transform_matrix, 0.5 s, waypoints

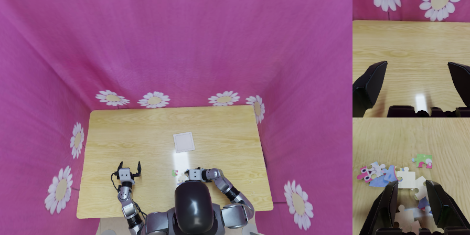R 187 0 31, 8 80 -59, 100 -9 1, 36. L 271 278 99, 94 -9 -31, -9 -100 2, 82. Camera 53 55 1151, 39 -3 -92, -9 -100 -1
right matrix: 0.044 0.996 0.078 0.187 0.590 -0.089 0.803 0.000 0.806 0.011 -0.591 0.031; gripper: 0.036
left matrix: 0.314 -0.093 0.945 0.271 -0.013 -0.996 -0.093 0.278 0.949 0.017 -0.314 0.099; gripper: 0.082

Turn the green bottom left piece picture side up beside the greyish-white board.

right matrix: 0.060 0.997 0.054 0.178 0.586 -0.079 0.806 0.001 0.808 -0.016 -0.589 0.008
left matrix: 0.314 -0.092 0.945 0.271 -0.013 -0.996 -0.093 0.278 0.949 0.017 -0.313 0.099
